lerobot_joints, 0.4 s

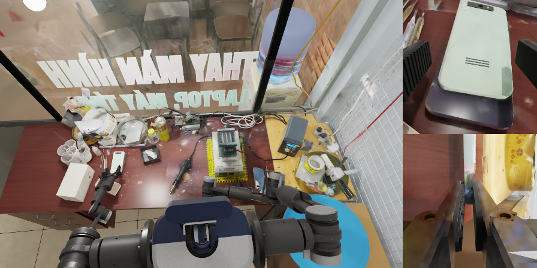R joints -59 94 14 -70 -7 134 55, 308 -328 49, 12 -86 -49, -3 -50 87, 7. L joints -67 -67 102 -102 18 17 -53, 542 511 45, 87 -7 -49, 4 -98 19, 73. Camera -91 -10 1426, 51 -2 -86, -9 -100 -3
{"right_j1.pos": -59.3, "right_j2.pos": 94.0, "right_j3.pos": 14.0, "right_j4.pos": -69.9, "right_j5.pos": -6.6, "right_j6.pos": 134.5, "right_j7.pos": 54.6, "right_grip.pos": 9, "left_j1.pos": -66.9, "left_j2.pos": -66.5, "left_j3.pos": 101.6, "left_j4.pos": -102.2, "left_j5.pos": 18.5, "left_j6.pos": 17.4, "left_j7.pos": -52.9, "left_grip.pos": 97}

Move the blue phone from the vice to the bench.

{"right_j1.pos": -59.6, "right_j2.pos": 94.2, "right_j3.pos": 13.8, "right_j4.pos": -68.9, "right_j5.pos": -6.8, "right_j6.pos": 133.7, "right_j7.pos": 54.7, "right_grip.pos": 0, "left_j1.pos": -66.9, "left_j2.pos": -66.5, "left_j3.pos": 101.6, "left_j4.pos": -102.2, "left_j5.pos": 18.5, "left_j6.pos": 17.4, "left_j7.pos": -52.9, "left_grip.pos": 100}
